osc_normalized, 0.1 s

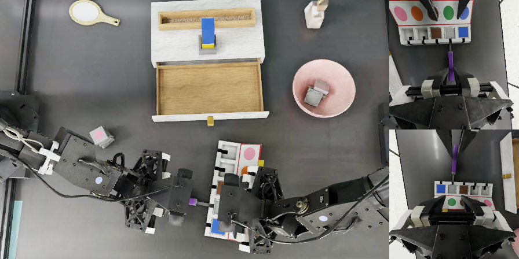R -140 -63 56, 7 49 -87, 99 -11 2, 44. L -123 72 27, -7 -40 -91, -99 16 1, 14. Camera -164 -9 804, 23 4 -97, 3 -100 -4

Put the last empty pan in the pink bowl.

[0.004, 0.008, -0.017, -0.004, -0.003, 0.002, -0.35, -0.002, -0.009, -0.003, -0.001, -0.002, 0.012, 1.00]
